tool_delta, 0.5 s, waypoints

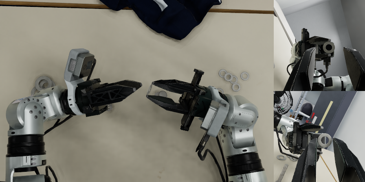R 31 519 67, -91 -38 16, 32 -41 85, 18. L -9 527 73, 92 -37 15, -31 -90 -30, 36. Camera 683, 0 99 13, 100 0 0

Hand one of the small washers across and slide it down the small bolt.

R500500500500500500482 L493502521500500500501
